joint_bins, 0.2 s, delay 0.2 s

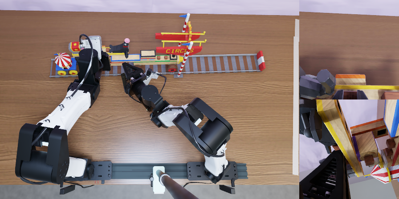R joints 44 118 46 67 8 106, 382 101 149, 79 61 -8, -22 16 -96, 70. L joints -11 93 48 15 -9 -6, 456 201 171, 88 1 -47, 2 -100 2, 13. Camera 40 21 912, 28 -2 -96, 0 -100 2

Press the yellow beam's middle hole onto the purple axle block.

128 128 128 128 128 128 185 132 128 126 130 137 121 0
